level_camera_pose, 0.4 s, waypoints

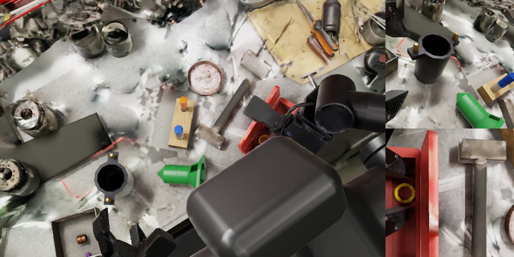R 195 1185 231, -17 98 11, 55 0 84, 46. L -172 1065 23, -23 73 65, 72 57 -39, 81. Camera 1203, 0 98 22, 100 0 0
R549796308483598511555500584046 L457766256477573565572557461081

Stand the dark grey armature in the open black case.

L446764246465565567582556489081
